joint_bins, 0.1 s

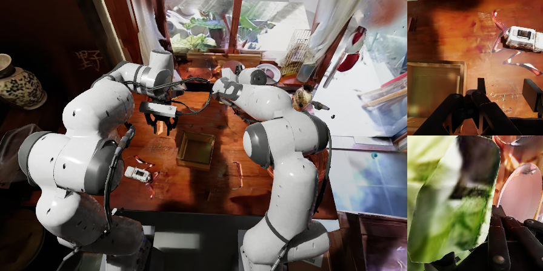R joints 10 31 2 -109 31 182 57, 771 -165 184, 65 14 -74, 73 15 67, 3. L joints -5 4 -9 -119 -1 99 -9, 424 163 227, -42 8 -91, 12 99 3, 53. Camera -92 -33 1156, 48 2 -88, 4 -100 0

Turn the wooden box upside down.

110 125 140 124 131 127 118 0 125 151 127 152 127 113 126 119
